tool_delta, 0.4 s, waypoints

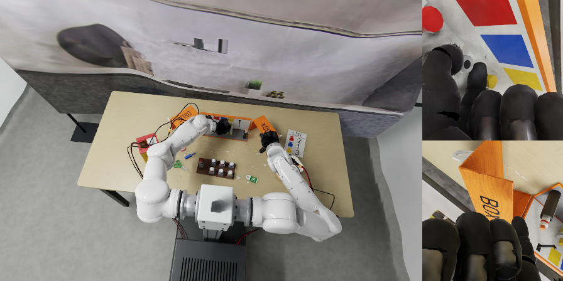R 326 1206 599, 0 100 7, -15 7 -99, 66, tips -66 -123 188, -48 -207 192, -25 -129 97, -21 -133 86, 2 -125 79. L 95 1301 778, -1 81 59, 100 -2 4, 13, tips -29 137 199, -11 154 190, -20 121 109, -9 124 99, 0 122 84. Camera 1372, 1 89 46, 100 -1 0

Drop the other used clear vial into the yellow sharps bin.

R500500500500500500499t501500500i501501500m500500500l500500500 L471493478500500500487
